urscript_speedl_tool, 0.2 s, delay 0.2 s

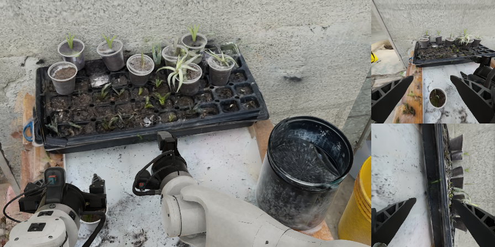R -43 872 620, -29 40 87, 4 -90 43, 82. L -207 751 459, -4 53 85, 100 0 5, 82. Camera 951, 1 78 63, 100 -2 0

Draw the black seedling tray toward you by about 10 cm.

speedl(in_tool([0.002, -0.001, 0.008, -0.03, 0.04, -0.12]), a=5) # right
rq_move(0) # right
speedl(in_tool([0.000, 0.000, 0.000, 0.00, 0.00, 0.00]), a=5) # left
rq_move(0) # left
